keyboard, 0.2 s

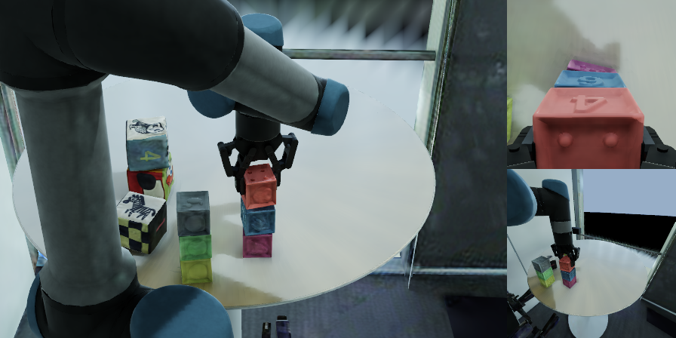R 7 723 1000, 0 100 0, 97 0 23, 49. Camera 873, 0 57 82, 100 0 0

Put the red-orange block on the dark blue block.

> f2 s1 x33
